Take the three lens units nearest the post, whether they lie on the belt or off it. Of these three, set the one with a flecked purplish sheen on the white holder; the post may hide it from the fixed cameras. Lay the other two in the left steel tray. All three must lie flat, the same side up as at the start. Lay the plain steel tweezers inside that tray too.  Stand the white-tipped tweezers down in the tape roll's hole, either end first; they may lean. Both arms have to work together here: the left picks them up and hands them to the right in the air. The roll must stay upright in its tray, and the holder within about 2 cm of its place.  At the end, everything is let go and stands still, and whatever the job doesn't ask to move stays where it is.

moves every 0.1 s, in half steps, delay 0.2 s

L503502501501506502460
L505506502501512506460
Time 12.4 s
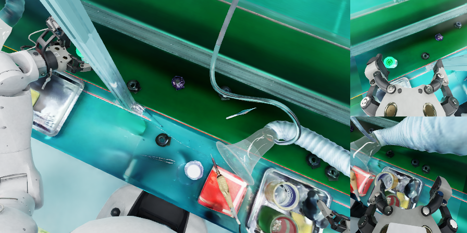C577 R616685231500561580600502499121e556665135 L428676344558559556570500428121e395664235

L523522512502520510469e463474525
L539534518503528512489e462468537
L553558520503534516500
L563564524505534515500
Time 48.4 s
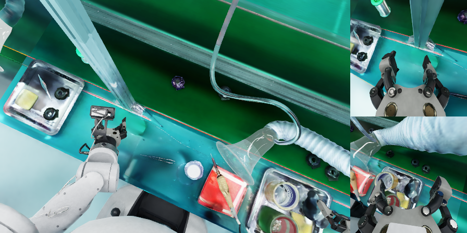C577 R616685231500561580600502499121e556665135 L447704295493563577599516497067e395659191

L624492561494506496500e627550557
L615496575489504496500
L597498599490504498500
L589502609488504497500
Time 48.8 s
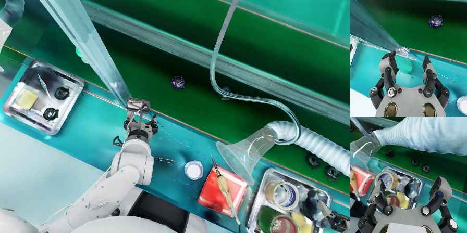C577 R616685231500561580600502499121e556665135 L473705301498568573599514490067e416669200

L573512614488502497500
L568516616488502497500
L557526606488504497500
L548526597488504497500
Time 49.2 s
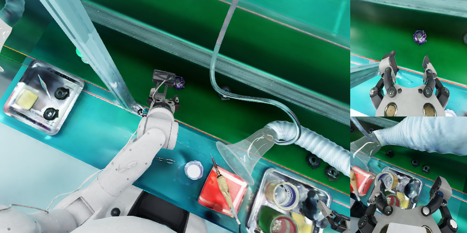C577 R616685231500561580600502499121e556665135 L492709323502576565598510485067e435671223

L530530572490502498500
L521528556493502499500
L509526531e505486541
L502518519497500499500e497492528
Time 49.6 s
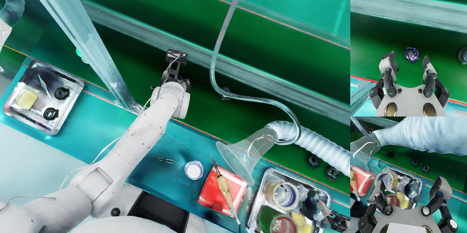C577 R616685231500561580600502499121e556665135 L500715337505581559598507481067e444667237

L497506512
L497500508
L496496506
L496496506
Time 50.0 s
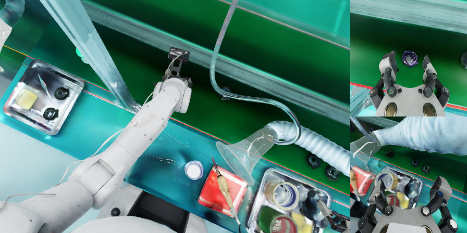C577 R616685231500561580600502499121e556665135 L501718339506582557598506480067e445666242

L496496506
L496496506
L495498504
L495498504
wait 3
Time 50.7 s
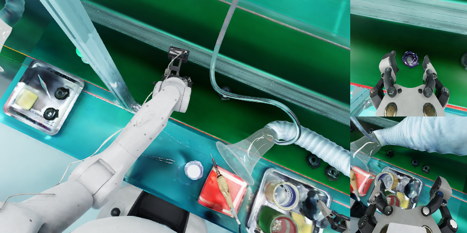C577 R616685231500561580600502499121e556665135 L501718340506582557598506480067e445666242

hold
L500504500
L500510500
L499514498
L498518496
L500518496
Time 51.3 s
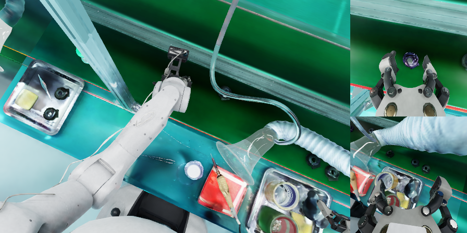C577 R616685231500561580600502499121e556665135 L501719340506581558598506481067e445666242

L500516496
L502518495
L502520495e492500506
L502516495e493500508
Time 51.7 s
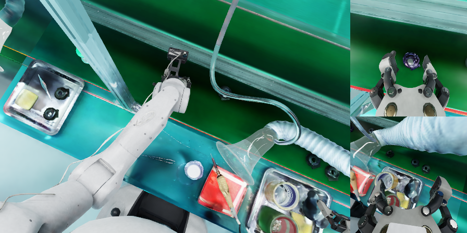C577 R616685231500561580600502499121e556665135 L500721341506581558598507481067e445666242

L499514498
L502514499
L501516497
L501510497
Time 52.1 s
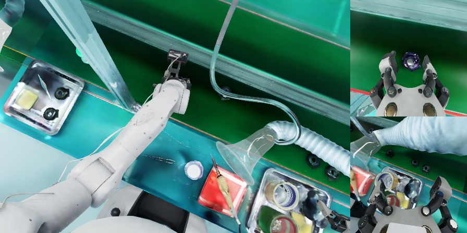C577 R616685231500561580600502499121e556665135 L500724340506582558598506481067e444666243

L503508497
L503508497
L503508497
L500500500
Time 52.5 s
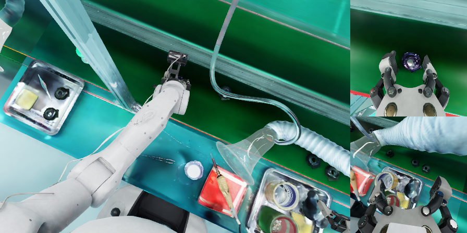C577 R616685231500561580600502499121e556665135 L500726340506582558598507481067e444666243

hold
hold
hold
hold
